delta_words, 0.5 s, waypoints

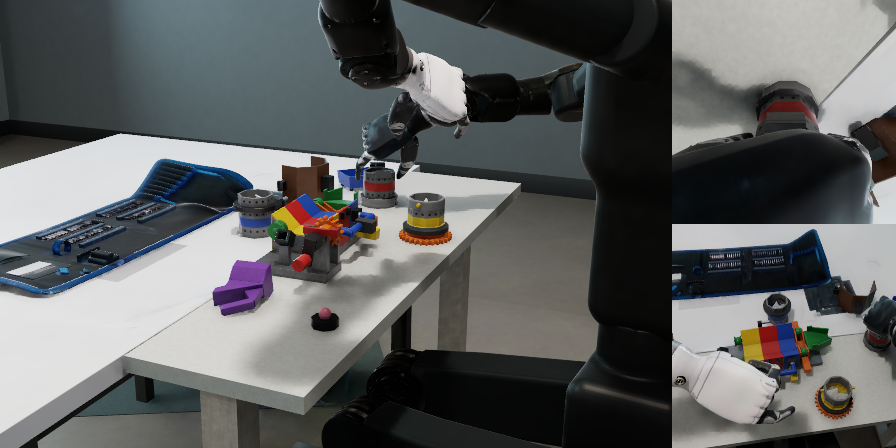R 84 410 1584, -4 94 34, -99 0 -12, 68, tips -34 75 169, -36 158 178, -33 94 115, -52 95 113, -70 99 108. L 126 257 1235, -14 74 66, 99 3 17, 78, tips 2 76 166, 4 168 178, 14 99 111, 32 102 111, 50 107 111. Camera 466, 0 30 95, 100 0 0

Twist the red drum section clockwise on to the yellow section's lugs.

R down 1 tipaway 0 close 57t500503500i500493501 L right 0 tipaway 0 open 5t500500500i500500500
